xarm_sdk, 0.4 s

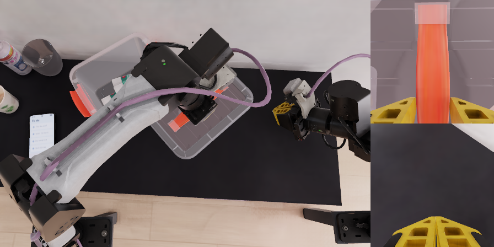R 295 -142 102, 38 64 -67, 75 -64 -18, 0. L 297 68 183, 12 -23 -97, -77 -64 5, 30. Camera 109 102 771, 23 -1 -97, -2 -100 0
right.set_servo_cartesian([295.2, -142.3, 101.8, -164.5, -46.2, 38.1])
right.set_gripper_position(0)
left.set_servo_cartesian([297.1, 67.6, 182.6, 176.9, -14.8, -49.6])
left.set_gripper_position(270)

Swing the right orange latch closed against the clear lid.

right.set_servo_cartesian([328.7, -75.8, 107.7, -162.9, -57.8, 46.6])
left.set_servo_cartesian([312.6, 124.6, 208.4, 176.7, -16.8, -52.5])
left.set_gripper_position(0)
